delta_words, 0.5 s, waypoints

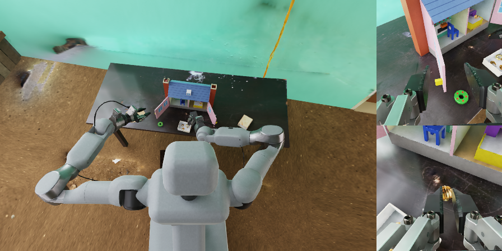R 22 1217 718, -23 61 76, 95 -2 31, 14. L -250 1083 671, 60 50 62, 72 0 -70, 40. Camera 1274, 0 88 47, 100 -1 0

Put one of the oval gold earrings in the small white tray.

R left 44 down 5 near 48 tipnear 6 ccw 18 tipright 2 close 7 L right 0 tipaway 0 close 1
